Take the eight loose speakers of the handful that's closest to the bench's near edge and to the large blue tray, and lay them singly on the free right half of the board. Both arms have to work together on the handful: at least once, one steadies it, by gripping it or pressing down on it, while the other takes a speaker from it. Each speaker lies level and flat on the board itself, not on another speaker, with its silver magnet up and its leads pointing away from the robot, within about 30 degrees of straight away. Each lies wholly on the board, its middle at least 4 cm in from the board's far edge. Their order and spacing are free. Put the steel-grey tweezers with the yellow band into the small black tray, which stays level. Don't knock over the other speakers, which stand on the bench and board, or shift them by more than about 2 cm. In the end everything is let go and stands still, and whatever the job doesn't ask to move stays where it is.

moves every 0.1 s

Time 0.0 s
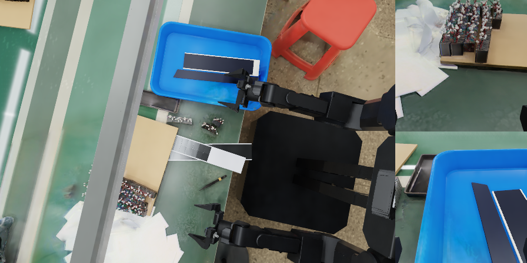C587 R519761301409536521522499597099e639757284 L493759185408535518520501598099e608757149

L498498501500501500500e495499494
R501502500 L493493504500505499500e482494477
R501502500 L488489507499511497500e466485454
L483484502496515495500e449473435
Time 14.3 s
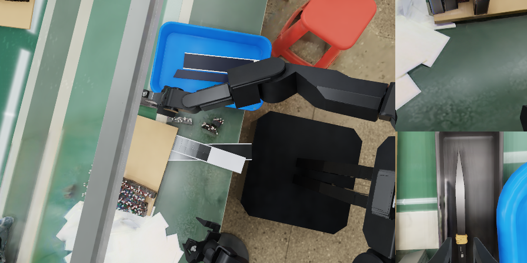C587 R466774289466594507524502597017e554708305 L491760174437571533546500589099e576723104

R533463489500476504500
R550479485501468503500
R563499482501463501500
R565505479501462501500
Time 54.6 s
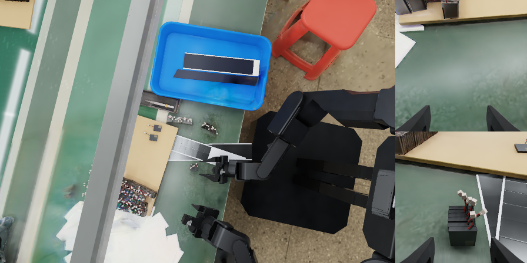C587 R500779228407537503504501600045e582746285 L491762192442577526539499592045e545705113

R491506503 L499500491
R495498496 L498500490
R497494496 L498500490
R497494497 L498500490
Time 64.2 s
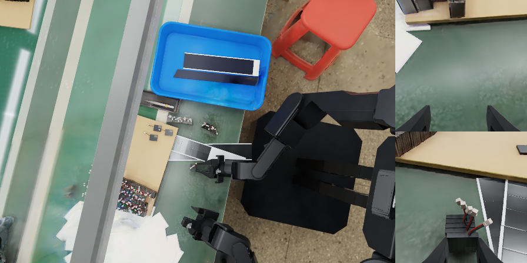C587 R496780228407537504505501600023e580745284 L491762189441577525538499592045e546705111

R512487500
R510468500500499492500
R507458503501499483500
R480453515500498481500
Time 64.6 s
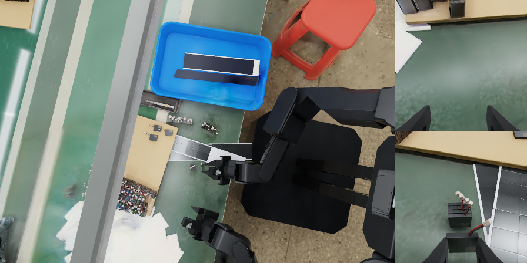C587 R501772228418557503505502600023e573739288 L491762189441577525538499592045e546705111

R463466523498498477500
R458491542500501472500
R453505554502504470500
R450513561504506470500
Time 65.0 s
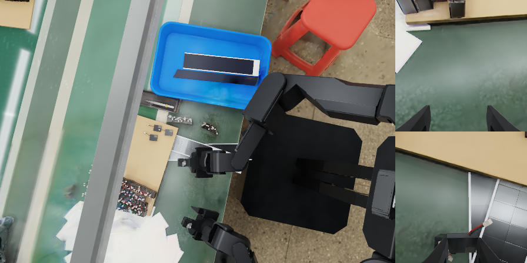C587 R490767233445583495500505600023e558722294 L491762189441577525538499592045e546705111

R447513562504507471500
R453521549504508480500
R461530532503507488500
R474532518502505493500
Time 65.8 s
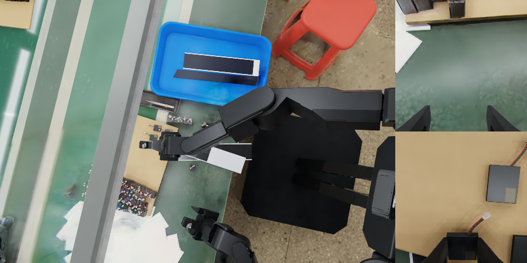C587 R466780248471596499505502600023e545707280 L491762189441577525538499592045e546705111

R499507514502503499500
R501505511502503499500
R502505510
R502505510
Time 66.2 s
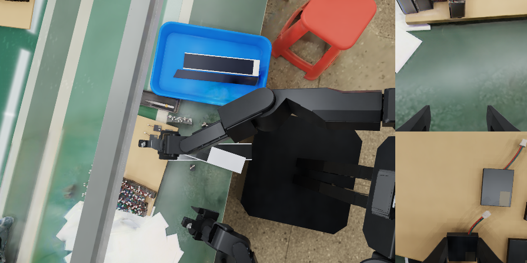C587 R466780249472596500506501600023e545706279 L491762189441577525538499592045e546705111

R501505509
R501505509
R502504507
R502503504
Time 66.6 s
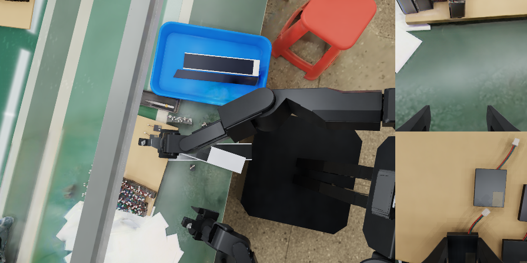C587 R466780251472596501507501600023e544706279 L491762189441577525538499592045e546705111

R501502501
R501502501
R501502501
R501502501
R501502501
R501502501
R502494500500500500523 L502501507500498502516
R502485499500500500523 L505502514501497504516
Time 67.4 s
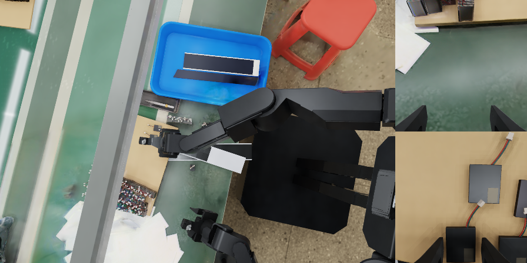C587 R467780252474597502509500600037e545706281 L489761187437575521534502594055e546707113

R504469501499498503515 L514506537503495508510
R505454503499497506500 L523510558505494510500
R515457517500495513500 L532514577507495510500
R524464528500494519500 L532513577506493513500
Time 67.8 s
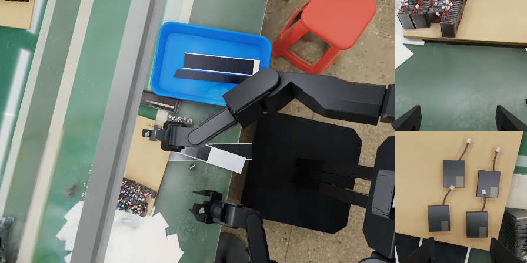C587 R470768259465594504511500599045e550707297 L494762204421560514519503598060e544721130

R536473535499494520500 L528517572505492513500
R542478538499494520500 L525524566504491513500e525558578
R540473536499494521500 L513534545502492512500e544556558
R536469535499495521500 L506547528501492508500
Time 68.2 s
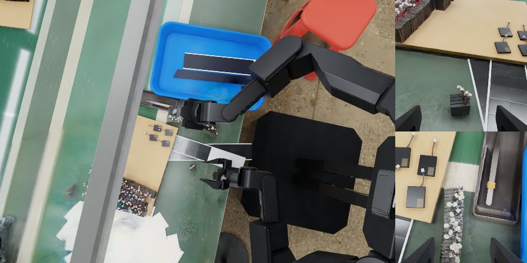C587 R485763278442581505508499600045e569713322 L501768227409539510511498599060e553741155

R531471528499495519500 L491541505499492505500
R530475526499496516500 L484531500498494502500
R522480517499497512500 L483517501500497501500
R515482511500497509500 L485512504
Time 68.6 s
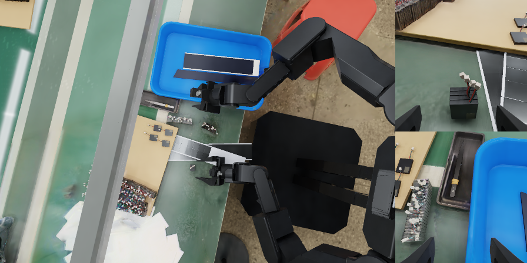C587 R494758290429571505506500600045e585714335 L497778227406535505505500600060e561748160

R505485500500497506500 L492505504
R502488496499498503500 L497502504
R499490495 L500499508
R499490495 L500499508
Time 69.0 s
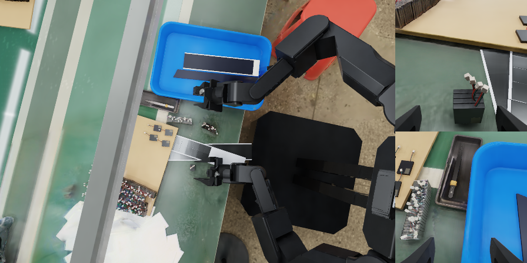C587 R496757291427568504505500600045e587714336 L495780226407536504504501600060e562748160

R500491495 L500499507
R499491495 L500499505
R500493497
R499495500
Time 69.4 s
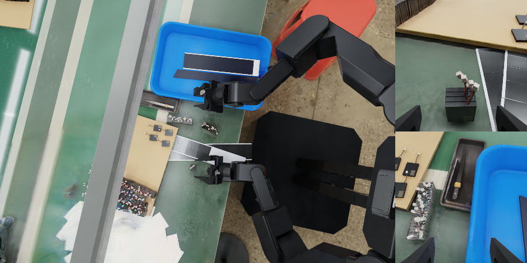C587 R496755290426567502504501600045e587714336 L495780228407536504504500600060e562748161

R499496500
R499498501
hold
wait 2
L499499500500500500462
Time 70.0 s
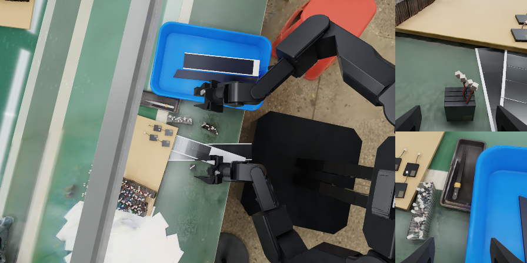C587 R496755290426567502504501600045e587714336 L495780228407536504504500600054e562748161

L500499501500500500462
L500499500500500500474
L500500501500500500494
hold
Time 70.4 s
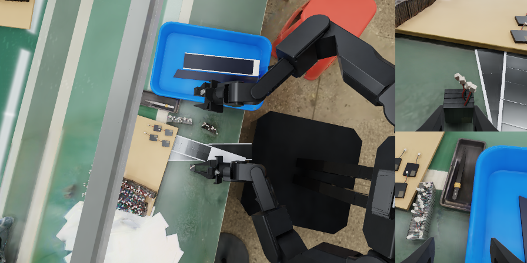C587 R496755290426567502504501600045e587714336 L495780228407536504504500600023e561748162

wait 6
L506494500
L511488500
L512470503500501492500
L510454504501502485500
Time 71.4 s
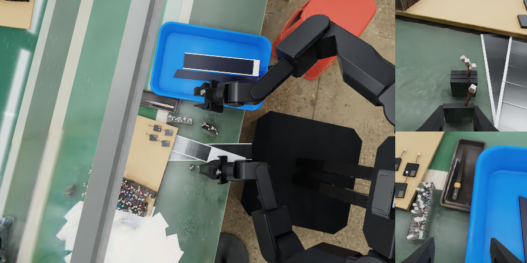C587 R496755290426567502504501600045e587714336 L500777227413549499500501600023e556744163

L476450513501506486500e441455498
L454467520500509484500e451457503
L445496517497506483500
L440509515496505485500
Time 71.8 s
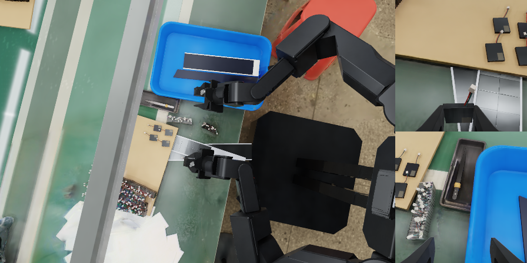C587 R496755290426567502504501600045e587714336 L487767236426566510513500599023e538730164

L439513517497504485500
L439513516497504485500
L446518508497501490500
L453523500496498494500
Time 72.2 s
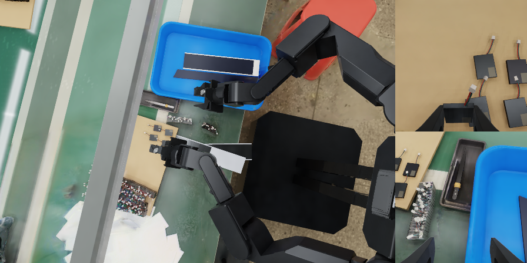C587 R496755290426567502504501600045e587714336 L463771247441579516524499597023e529718178

L468531496497498496500
L475530494497497498500
L480522493498497498500
L481514493498497498500
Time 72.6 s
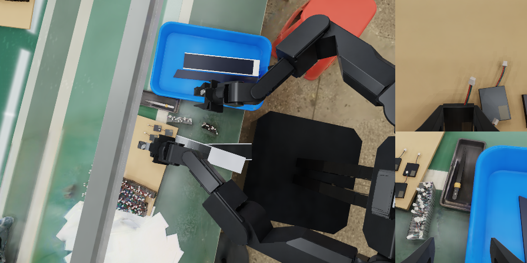C587 R496755290426567502504501600045e587714336 L453778249442580515524499597023e528713189

L484513492499497498500
L485512492499497498500
L492510491498497499500
L498508490498497499500
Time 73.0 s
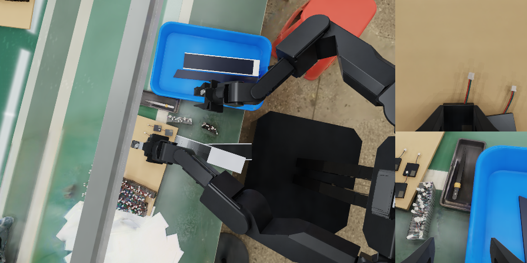C587 R496755290426567502504501600045e587714336 L448780249442581514523500597023e528708197

L500506493
L500506494
L501506493
L502507493
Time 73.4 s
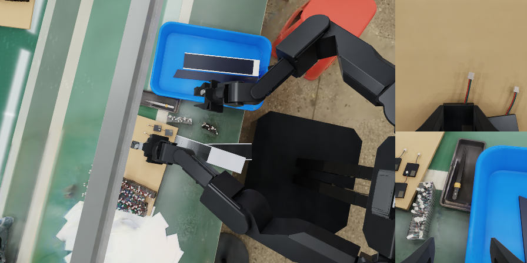C587 R496755290426567502504501600045e587714336 L448780249442580513522500597023e528708197

L500504495
L501503497
L501504496
L501504497
L501504497
L501504496
L501504496
L501503497
L501503497
L501503497
L501503498
L501502499
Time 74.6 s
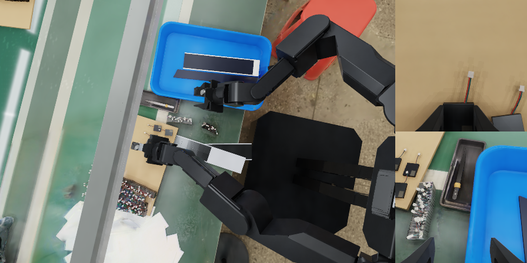C587 R496755290426567502504501600045e587714336 L448781248442581513522500598023e528709197

hold
hold
L502492501500500500522
L504483502500500500522
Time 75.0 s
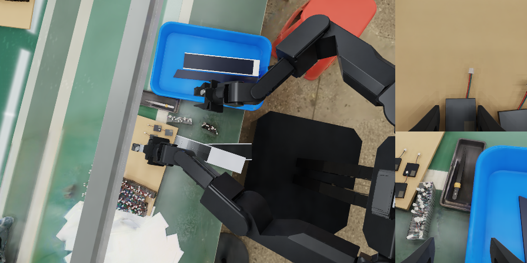C587 R496755290426567502504501600045e587714336 L450781246444582511519500598036e528710194

L510466503501501503515
L518451507502502506500
L536456507504503513500
L551467501505501517500
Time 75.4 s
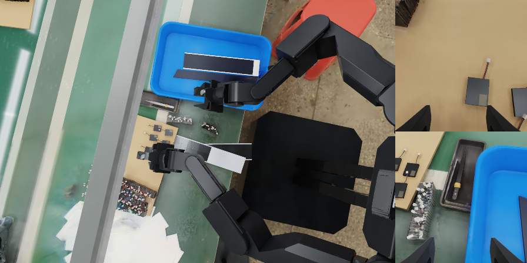C587 R496755290426567502504501600045e587714336 L456771239437578505512503599044e529717179

L566481496505500517500
L571484492505499518500
L568482494506500517500
L563481496506500516500
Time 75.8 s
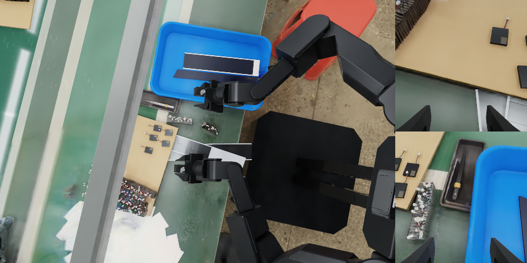C587 R496755290426567502504501600045e587714336 L478769229423563501504503600044e539730165

L557493500505501520500
L556509503504502523500
L537532504503501513500e566547502
L512537508503501506500e552533511
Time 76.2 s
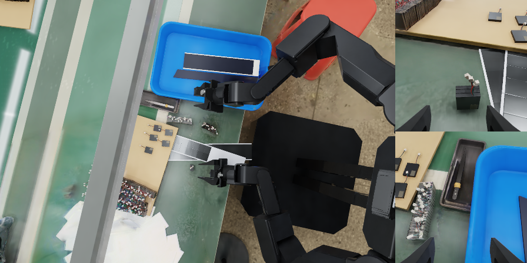C587 R496755290426567502504501600045e587714336 L499775226408540504505502600044e561747158

L486519508502498504500
L479508505501497501500
L485499506
L490491511
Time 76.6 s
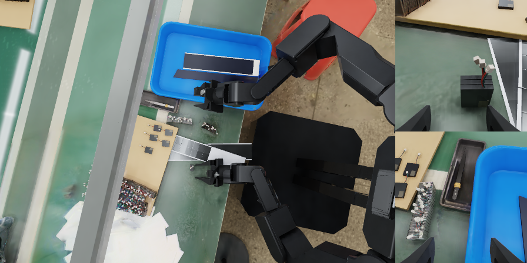C587 R496755290426567502504501600045e587714336 L496783225408538501502502600044e567751161

L493489513502501502500
L493488513502501502500
L493488513502501502500
L493488513502501502500
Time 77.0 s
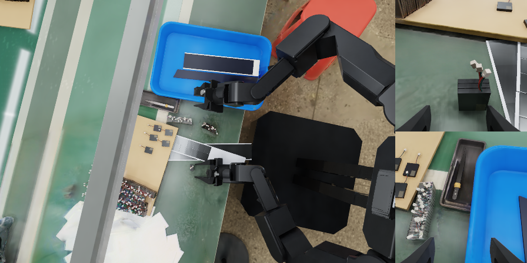C587 R496755290426567502504501600045e587714336 L495782226407537501502502600044e566750162

L495490511
L498495506
L499499502
hold
hold
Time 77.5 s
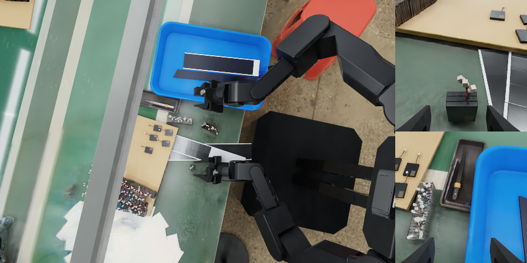C587 R496755290426567502504501600045e587714336 L494780227407537502503500600044e565750163

L500499501500500500477
L500499501500500500477
L500500501501500500486
hold
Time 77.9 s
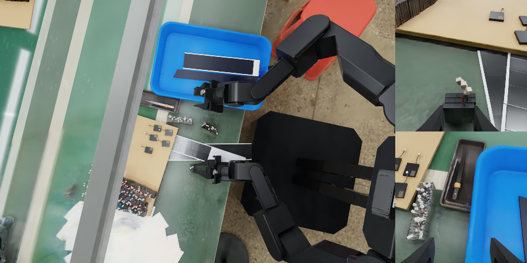C587 R496755290426567502504501600045e587714336 L493780228407536502503500600023e565750163

hold
hold
hold
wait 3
L500500499500500500518
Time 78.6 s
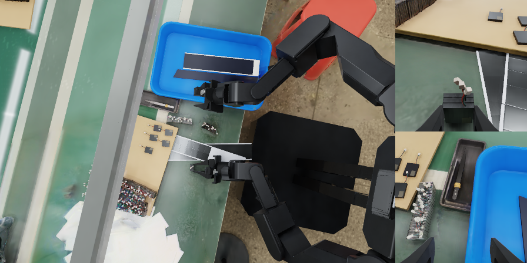C587 R496755290426567502504501600045e587714336 L494780228407536503503500600026e565750163

L500499499500500500518
L500499499500500500512
hold
hold
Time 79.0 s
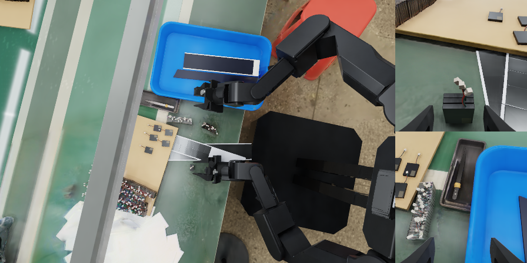C587 R496755290426567502504501600045e587714336 L493780228407536503503500600040e565750163

hold
hold
L500500500
L501500501
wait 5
L501500501500500501482
L501500500500500500482
L501500501500500500489
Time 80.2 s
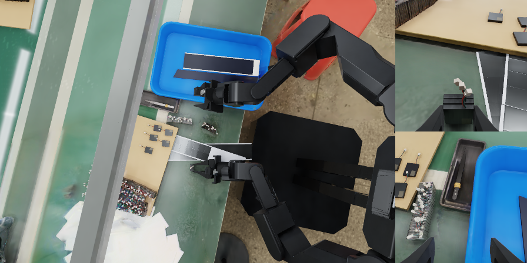C587 R496755290426567502504501600045e587714336 L493780228407536503503500600023e565750163

hold
hold
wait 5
L501500501500500500518
L500501500500500500518
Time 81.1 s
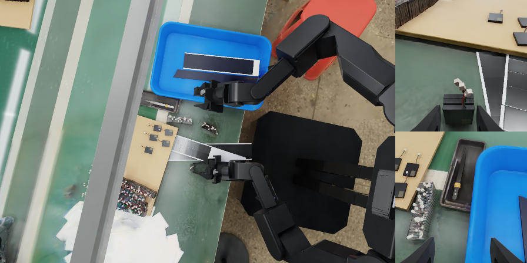C587 R496755290426567502504501600045e587714336 L493780228407536502503500600028e565750163

L500501500500500500512
hold
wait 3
L502501500
L502500500
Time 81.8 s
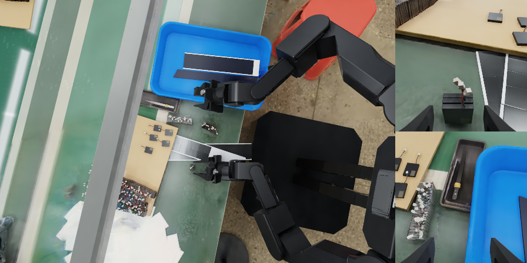C587 R496755290426567502504501600045e587714336 L494780228407536503503500600040e565750163

hold
hold
hold
hold
L500499499500500500482
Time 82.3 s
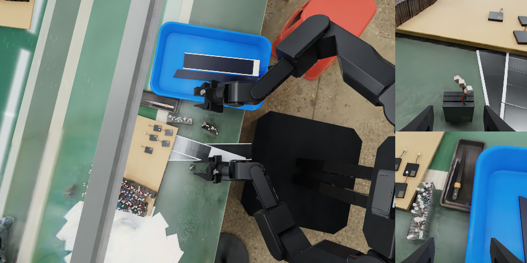C587 R496755290426567502504501600045e587714336 L494780228407536502502500600036e566750163

L500499500500500500482
L500499500500500500489
hold
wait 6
L505494500
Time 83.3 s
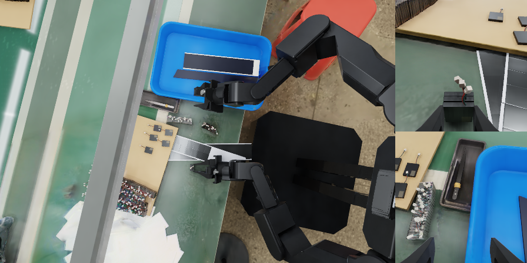C587 R496755290426567502504501600045e587714336 L494780228407536502502500600023e565750163

L511488499
L510470502501501493500
L505458498500501485500
L469454503500505485500
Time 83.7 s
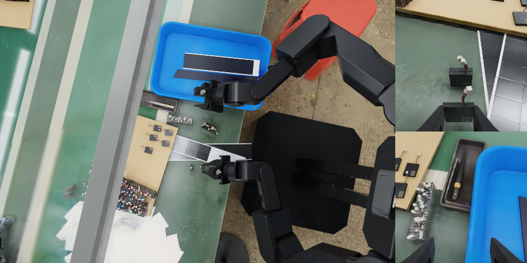C587 R496755290426567502504501600045e587714336 L500773229416555502503500600023e556744162

L442462509500508484500e444457496
L433488503497506483500e463467501
L429507494496503483500
L428516492494503483500
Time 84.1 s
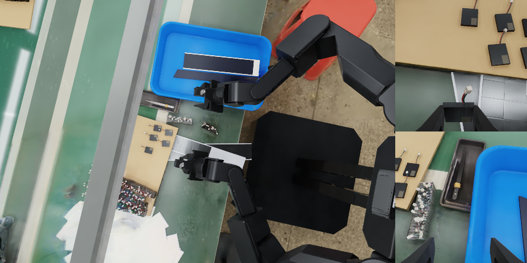C587 R496755290426567502504501600045e587714336 L482769235432573513518499598023e540732162

L425511494495502484500
L436513498497500489500
L448520497497498493500
L464528495498497495500
